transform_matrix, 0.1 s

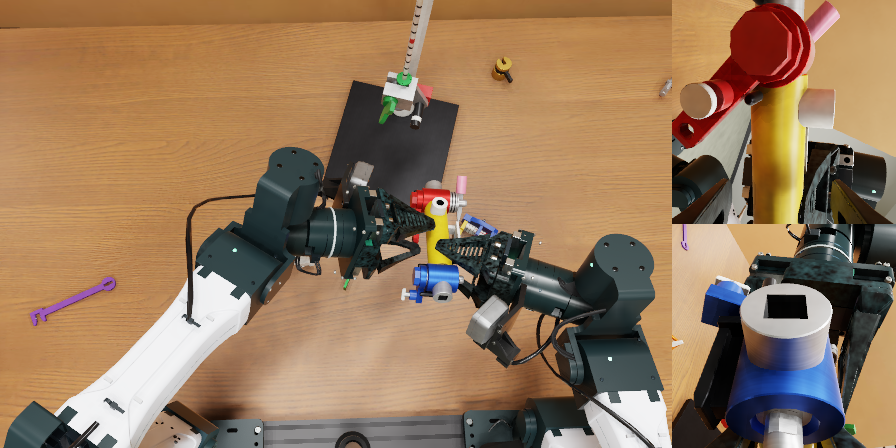R 213 -93 274, 39 91 -11, 36 -4 93, 28. L 236 -65 275, 1 -96 -27, 33 -26 91, 49. Camera 34 43 928, 32 -1 -95, -3 -100 0
right matrix: -0.847 0.361 0.389 0.213 0.403 -0.041 0.914 -0.093 0.346 0.932 -0.111 0.274; gripper: 0.028
left matrix: 0.942 0.335 0.010 0.236 0.101 -0.255 -0.962 -0.065 -0.319 0.907 -0.274 0.275; gripper: 0.049

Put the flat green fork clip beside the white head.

right matrix: -0.847 0.361 0.390 0.213 0.403 -0.041 0.914 -0.093 0.346 0.932 -0.111 0.275; gripper: 0.000
left matrix: 0.939 0.342 0.034 0.243 0.129 -0.261 -0.957 -0.066 -0.319 0.903 -0.289 0.271; gripper: 0.050
